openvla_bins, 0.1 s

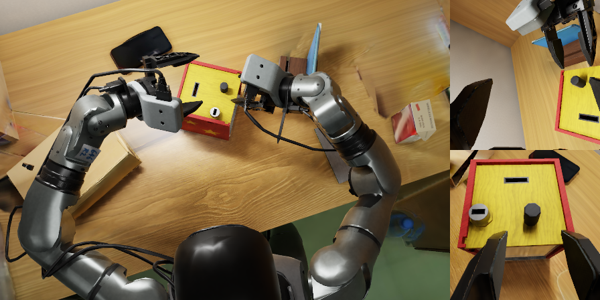R 28 -116 822, -76 -13 64, 30 -94 17, 42. L -51 -115 719, 83 -35 43, 2 79 61, 81. Camera 942, 0 -19 -98

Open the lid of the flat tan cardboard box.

126 128 128 128 128 127 134 128 128 128 128 128 128 255
